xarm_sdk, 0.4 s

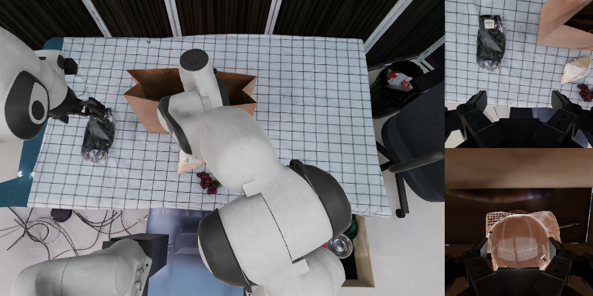R 526 1 134, 3 0 -100, -2 -100 0, 73. L 394 295 359, 0 0 -100, 10 -100 0, 85. Camera 153 -82 1026, 26 1 -97, 4 -100 0
right.set_servo_cartesian([525.8, 1.3, 133.9, 179.9, -1.5, -0.9])
right.set_gripper_position(725)
left.set_servo_cartesian([393.7, 295.3, 358.8, -179.8, -0.2, 5.6])
left.set_gripper_position(850)

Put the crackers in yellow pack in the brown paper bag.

right.set_servo_cartesian([525.3, 1.1, 135.4, 179.9, -1.5, -0.9])
right.set_gripper_position(847)
left.set_servo_cartesian([393.9, 295.3, 358.8, -179.8, -0.2, 5.6])
